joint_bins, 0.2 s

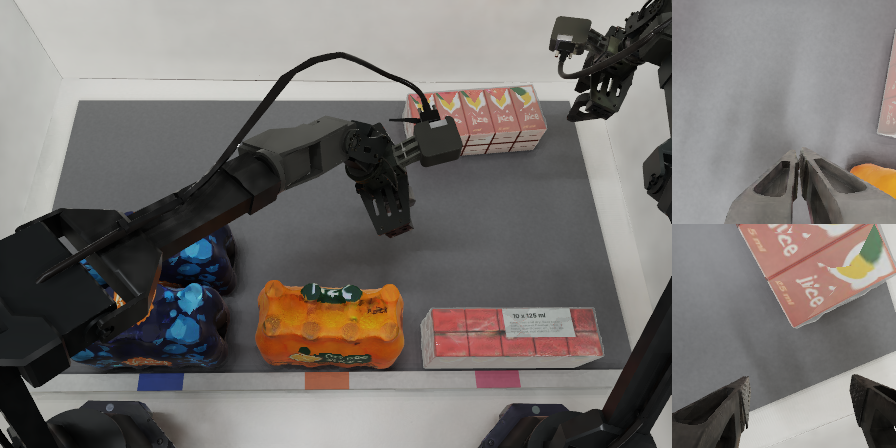R joints -16 43 -34 9 77 -85, 549 -411 168, 11 14 -98, 93 -37 5, 55. L joints -44 20 2 -24 46 49, 338 -106 209, 9 -49 -87, -98 -19 0, 0. Camera 5 -2 852, 42 -1 -91, 0 -100 1

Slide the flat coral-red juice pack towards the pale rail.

124 138 106 138 132 69 207 128 128 128 128 128 128 0
